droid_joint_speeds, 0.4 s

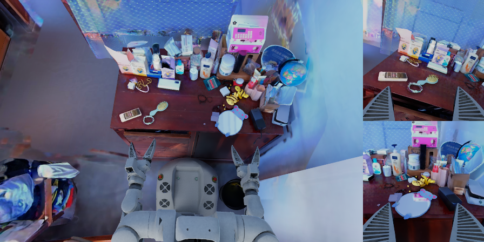R joints -143 4 10 -165 4 -23 6, 355 -273 168, 93 -3 -36, -2 -100 3, 118. L joints 140 -16 -10 -168 -16 31 -11, 361 264 179, 94 0 -35, 11 -96 27, 119. Camera 77 51 1323, 34 1 -94, 4 -100 0

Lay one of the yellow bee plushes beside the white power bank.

[0.72, -0.09, -0.26, 0.03, -0.15, -0.77, -0.25, 0.08, 0.00, 0.00, 0.00, 0.00, 0.00, 0.00, 0.00, 0.01]
